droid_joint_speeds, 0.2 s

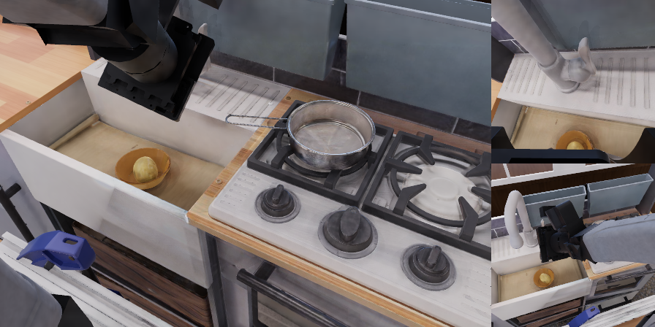R joints 22 87 40 3 -5 21, 322 166 33, 63 36 -69, 18 -93 -32, 48. Camera 11 -155 351, 61 37 -70, 50 -87 -3

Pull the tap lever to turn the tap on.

[0.02, -0.21, 0.24, -0.10, 0.42, -0.05, 0.45]
